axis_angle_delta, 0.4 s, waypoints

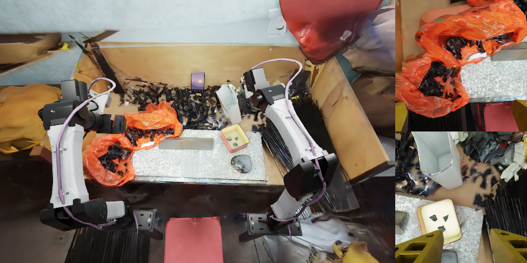R 409 -193 261, 54 -4 -84, 18 -97 16, 42. L 271 335 315, 45 -2 -89, -2 -100 1, 94. Camera -126 -3 936, 52 2 -85, 3 -100 -1

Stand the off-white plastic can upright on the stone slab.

right position: 10.8 10.3 -6.5; rotation: -0.54 -0.51 0.67 11.7; gripper: 4.2
